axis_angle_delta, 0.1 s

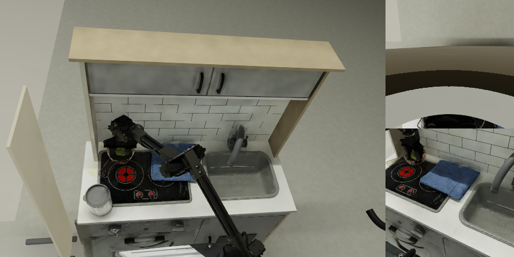R 407 276 24, 12 6 -99, 0 -100 -6, 37. Camera -198 252 887, 61 -20 -76, -12 -98 15

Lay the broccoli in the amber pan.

position: 0.0 0.0 0.0; rotation: -0.61 -0.71 0.36 0.1; gripper: 0.0
